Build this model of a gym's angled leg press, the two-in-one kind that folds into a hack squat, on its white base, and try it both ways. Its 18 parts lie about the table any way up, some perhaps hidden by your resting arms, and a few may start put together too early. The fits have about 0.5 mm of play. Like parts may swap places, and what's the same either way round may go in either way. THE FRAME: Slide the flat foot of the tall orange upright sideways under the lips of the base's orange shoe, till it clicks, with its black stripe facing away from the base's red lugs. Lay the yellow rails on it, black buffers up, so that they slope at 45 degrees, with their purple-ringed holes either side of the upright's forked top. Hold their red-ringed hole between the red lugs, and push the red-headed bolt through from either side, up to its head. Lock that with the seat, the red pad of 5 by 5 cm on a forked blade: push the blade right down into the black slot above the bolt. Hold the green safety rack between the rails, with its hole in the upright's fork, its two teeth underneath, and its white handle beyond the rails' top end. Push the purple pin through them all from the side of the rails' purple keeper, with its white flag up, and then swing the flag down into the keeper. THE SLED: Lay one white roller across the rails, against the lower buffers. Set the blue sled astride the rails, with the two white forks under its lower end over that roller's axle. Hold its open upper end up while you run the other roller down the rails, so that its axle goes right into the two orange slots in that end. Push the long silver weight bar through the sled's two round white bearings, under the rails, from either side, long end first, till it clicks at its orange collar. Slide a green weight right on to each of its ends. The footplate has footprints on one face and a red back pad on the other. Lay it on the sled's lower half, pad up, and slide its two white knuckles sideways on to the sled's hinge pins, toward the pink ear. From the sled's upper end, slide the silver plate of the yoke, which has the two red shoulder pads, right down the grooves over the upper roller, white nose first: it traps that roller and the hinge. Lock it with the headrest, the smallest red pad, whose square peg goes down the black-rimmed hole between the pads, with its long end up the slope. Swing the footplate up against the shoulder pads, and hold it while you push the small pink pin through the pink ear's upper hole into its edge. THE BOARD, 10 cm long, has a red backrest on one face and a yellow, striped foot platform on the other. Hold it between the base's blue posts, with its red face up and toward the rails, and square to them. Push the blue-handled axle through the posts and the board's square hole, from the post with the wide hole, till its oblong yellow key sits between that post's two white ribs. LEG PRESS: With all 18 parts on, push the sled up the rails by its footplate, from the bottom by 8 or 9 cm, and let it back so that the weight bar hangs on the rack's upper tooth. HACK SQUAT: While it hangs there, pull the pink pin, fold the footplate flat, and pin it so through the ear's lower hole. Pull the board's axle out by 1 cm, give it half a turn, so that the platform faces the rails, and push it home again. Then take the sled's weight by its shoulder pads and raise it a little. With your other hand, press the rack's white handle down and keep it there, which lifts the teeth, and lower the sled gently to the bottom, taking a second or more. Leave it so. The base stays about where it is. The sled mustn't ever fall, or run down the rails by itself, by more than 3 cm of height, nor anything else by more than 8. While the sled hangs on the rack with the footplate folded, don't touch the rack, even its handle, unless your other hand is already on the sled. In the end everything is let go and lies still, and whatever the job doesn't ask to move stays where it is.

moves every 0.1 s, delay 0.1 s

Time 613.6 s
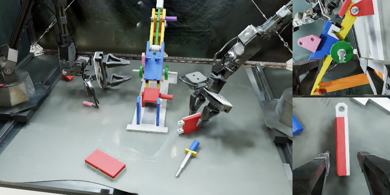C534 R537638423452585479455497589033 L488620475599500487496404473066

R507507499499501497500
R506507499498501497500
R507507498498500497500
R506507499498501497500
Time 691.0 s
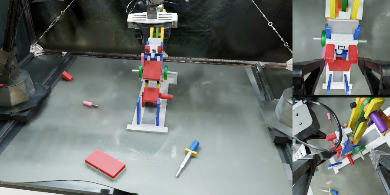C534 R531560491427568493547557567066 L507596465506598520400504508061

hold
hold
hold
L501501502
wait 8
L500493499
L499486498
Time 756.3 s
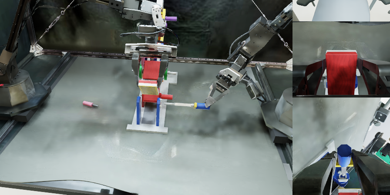C534 R546624424442562447491430429018 L502605422489569428599501486052

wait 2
L500503500
L500506500
L500505500
L500505500
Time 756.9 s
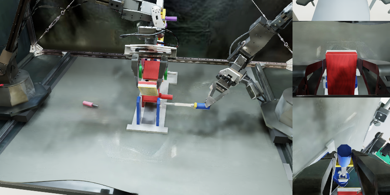C534 R546624424442562447491430429018 L502606422489569428599500486052

L500508500
L500506500
L500508500
L500508500
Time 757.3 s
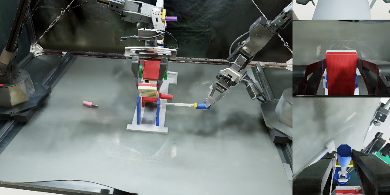C534 R546624424442562447491430429018 L502608422490569429599500486052

L500507500
L500507500
L500509500
L500507500
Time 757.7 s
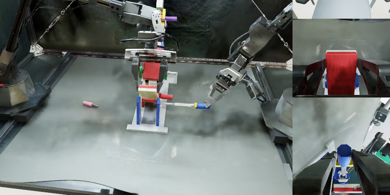C534 R546624424442562447491430429018 L502609423490569429599500486052

L499509499
L499510499
L498510498
L500500500500500500490
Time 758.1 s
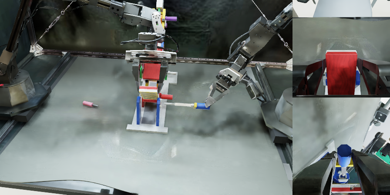C534 R546624424442562447491430429018 L503611424491569428599499486052

L500500500
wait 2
L498501500
L497501500
L497501500
L496502499
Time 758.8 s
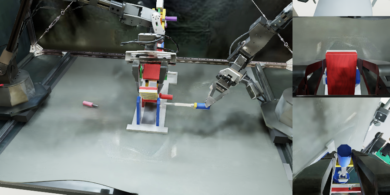C534 R546624424442562447491430429018 L503611424491569428599499487052

L497501499
L497500498
L497499497
L498499497
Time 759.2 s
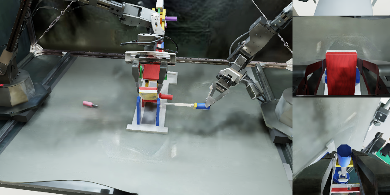C534 R546624424442562447491430429018 L502612424492569428599499487052

L497499497
L497499497
L498499497
L498499497
L498499497
L497499497
L497499497
L498502497
L498504497
L500503497
L500505497501500501490
L500507498
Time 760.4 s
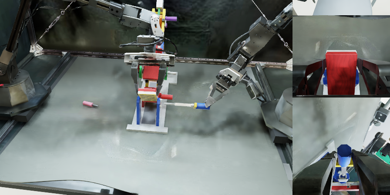C534 R546624424442562447491430429018 L502613424491569429599499487052

L500507498
L500508499
L500510499
L500508499
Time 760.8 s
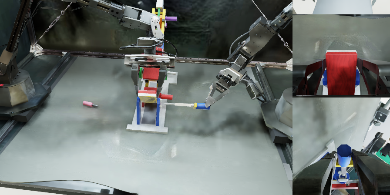C534 R546624424442562447491430429018 L502615423491570429599499487052

L500508498501501501490
L501509498
L500508498
L500507498
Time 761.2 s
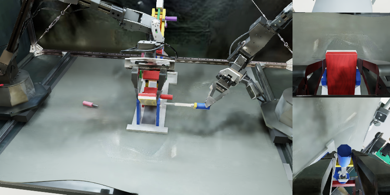C534 R546624424442562447491430429018 L502617423490570429599500487052

L501507499
L500507499
L500505499
L500503499
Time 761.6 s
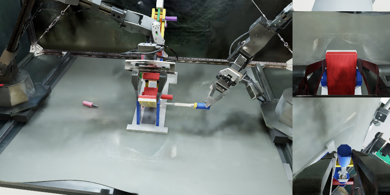C534 R546624424442562447491430429018 L502618423490570429599500486052

L500503499
L500503499
L500502499
L500502499
L500502499
L500502499
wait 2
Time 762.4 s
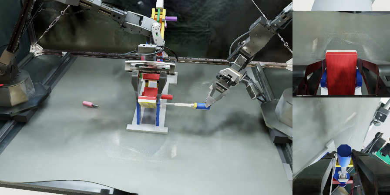C534 R546624424442562447491430429018 L502619423490570430599501486052

hold
hold
L500500501501500501490
hold
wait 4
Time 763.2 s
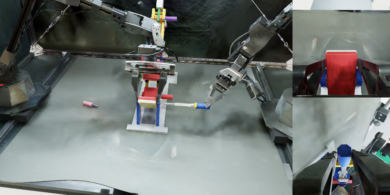C534 R546624424442562447491430429018 L502619423489571430599501486052

hold
hold
L501499500
L501499500
L501499501
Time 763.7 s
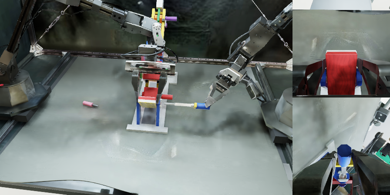C534 R546624424442562447491430429018 L502619423489571430599502486052

hold
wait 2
R499500500500500500504
R497500500
R495500499
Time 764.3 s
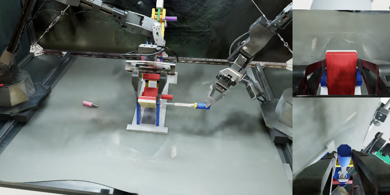C534 R546624424442562447491430429018 L502619423489571430599502486052

R493500500
R494499500
R495498501
R496498502
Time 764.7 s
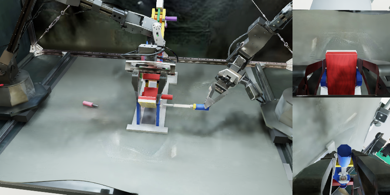C534 R545625423442562447491430429018 L502619423489571430599502486052

R496498502
R496498502
R496498502
R496498502
R496498501
R496498502
R498498501
R498498500
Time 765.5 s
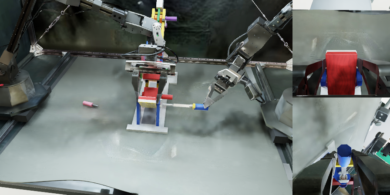C534 R545625424442562447491430429018 L502619423489571430599502486052

R498499500
R498499501
R498499501
R498498501
R498498501
R498499500
R498499501
R498499501
R498498501
R498498501
R498499500
R498499501
R498499501
R498498500
R497497501
R497496502
R498497502
R498497501
R498497501
R499498501
